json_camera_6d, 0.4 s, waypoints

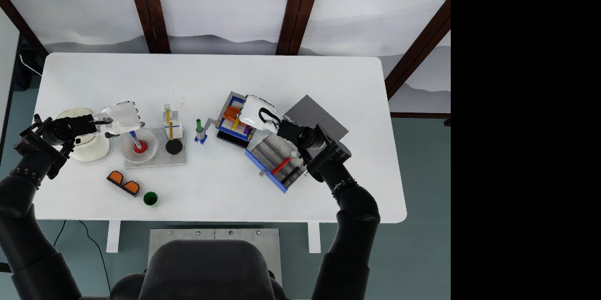R 80 -93 1155, -17 27 95, -90 -43 -4, 11, tips -54 130 174, -62 168 193, -61 125 142, -81 131 131, -100 135 121. L -289 -60 1113, -1 36 93, 92 -37 15, 63, tips 43 97 194, 49 185 206, 49 121 147, 71 121 140, 92 120 134. Camera 1165, 1 -36 -93
{"right": {"position": [0.080, -0.093, 1.155], "rotation": [-0.401, 0.858, -0.320, -0.900, -0.434, -0.037], "gripper": 0.011, "thumb": [-0.054, 0.130, 0.174], "index": [-0.062, 0.168, 0.193], "middle": [-0.061, 0.125, 0.142], "ring": [-0.081, 0.131, 0.131], "little": [-0.100, 0.135, 0.121]}, "left": {"position": [-0.289, -0.060, 1.113], "rotation": [-0.402, -0.854, 0.331, 0.916, -0.372, 0.151], "gripper": 0.063, "thumb": [0.043, 0.097, 0.194], "index": [0.049, 0.185, 0.206], "middle": [0.049, 0.121, 0.147], "ring": [0.071, 0.121, 0.140], "little": [0.092, 0.120, 0.134]}}

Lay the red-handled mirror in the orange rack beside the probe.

{"right": {"position": [0.079, -0.093, 1.155], "rotation": [-0.400, 0.859, -0.319, -0.901, -0.433, -0.036], "gripper": 0.026, "thumb": [-0.055, 0.127, 0.175], "index": [-0.062, 0.172, 0.193], "middle": [-0.061, 0.125, 0.142], "ring": [-0.081, 0.131, 0.131], "little": [-0.100, 0.135, 0.121]}, "left": {"position": [-0.289, -0.060, 1.113], "rotation": [-0.402, -0.854, 0.331, 0.916, -0.373, 0.150], "gripper": 0.066, "thumb": [0.043, 0.097, 0.194], "index": [0.050, 0.184, 0.206], "middle": [0.049, 0.121, 0.147], "ring": [0.071, 0.121, 0.140], "little": [0.092, 0.120, 0.134]}}
